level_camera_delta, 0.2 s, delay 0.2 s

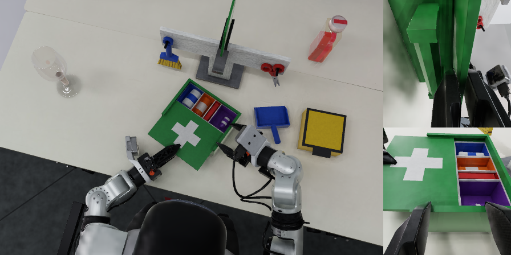R 86 863 208, -73 42 54, 59 -1 80, 50. L -38 878 181, 80 1 59, 0 -100 1, 5. Camera 940, 0 97 26, 100 0 0

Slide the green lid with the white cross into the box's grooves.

R501503499497501499501 L510499510501500499495
